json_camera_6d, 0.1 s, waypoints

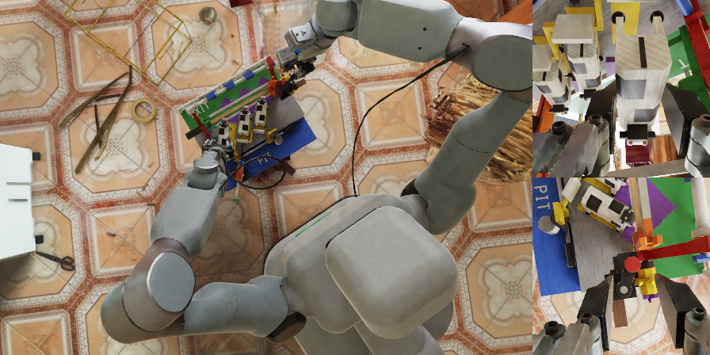R 63 -295 1015, -30 19 94, -42 -91 5, 32. L -134 -123 1095, 4 -47 88, -99 -10 -1, 30. Camera 1533, 0 -5 -100
{"right": {"position": [0.063, -0.295, 1.015], "rotation": [-0.856, 0.380, -0.350, -0.422, -0.905, 0.049], "gripper": 0.032}, "left": {"position": [-0.134, -0.123, 1.095], "rotation": [-0.094, 0.878, 0.469, -0.995, -0.100, -0.012], "gripper": 0.030}}

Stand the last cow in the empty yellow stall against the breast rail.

{"right": {"position": [0.063, -0.295, 1.015], "rotation": [-0.856, 0.380, -0.350, -0.422, -0.905, 0.050], "gripper": 0.033}, "left": {"position": [-0.128, -0.132, 1.100], "rotation": [-0.101, 0.877, 0.469, -0.994, -0.108, -0.013], "gripper": 0.000}}
